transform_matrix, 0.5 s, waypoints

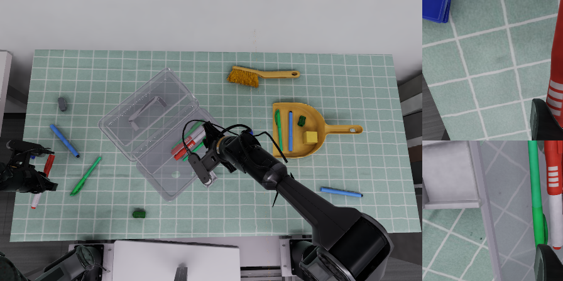R 298 -38 99, 24 22 -95, 80 51 32, 20. L 206 422 69, 2 -1 -100, -24 -97 0, 15. Camera 147 12 868, 21 -6 -98, -1 -100 6
right matrix: -0.548 0.801 0.240 0.298 0.835 0.506 0.219 -0.038 0.054 0.320 -0.946 0.099; gripper: 0.020
left matrix: 0.970 -0.243 0.018 0.206 -0.243 -0.970 -0.007 0.422 0.019 0.002 -1.000 0.069; gripper: 0.015

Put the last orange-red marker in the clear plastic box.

right matrix: 0.029 0.987 0.161 0.318 0.986 -0.055 0.158 -0.103 0.165 0.154 -0.974 0.105; gripper: 0.019
left matrix: 0.913 -0.403 0.068 0.226 -0.407 -0.912 0.050 0.292 0.042 -0.073 -0.996 0.139; gripper: 0.000
